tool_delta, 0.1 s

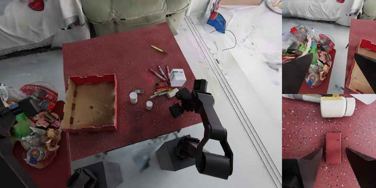R 218 772 301, -15 94 30, 89 -1 47, 48. L -471 516 189, -43 65 62, 86 8 51, 86. Camera 802, -1 90 44, 100 1 0

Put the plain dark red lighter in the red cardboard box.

R500500511500500501499 L500500500
